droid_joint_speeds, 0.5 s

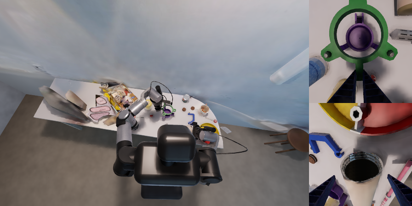R joints 12 -6 -17 -133 -31 95 -7, 258 -259 66, 35 15 -92, -94 7 -35, 103. L joints -72 26 -48 -65 70 85 140, 445 19 132, -3 -26 -97, -99 12 0, 14. Camera -1 53 1270, 40 2 -92, 2 -100 -1

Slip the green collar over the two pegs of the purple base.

[0.02, -0.15, 0.16, 0.14, -0.02, -0.22, 0.13, 0.00, 0.00, 0.00, 0.00, 0.00, 0.00, 0.00, 0.00, 1.00]
